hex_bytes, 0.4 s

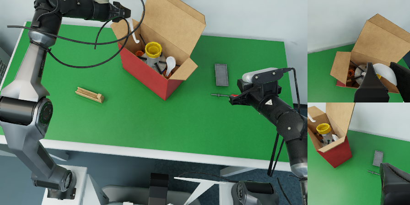R 265 610 309, -21 58 79, 97 0 26, 0. L -91 546 519, 64 60 47, 76 -41 -51, 34. Camera 861, 0 93 38, 100 0 0

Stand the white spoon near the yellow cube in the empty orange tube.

800800800800800800FFF76F81C9928AA750A17FFF
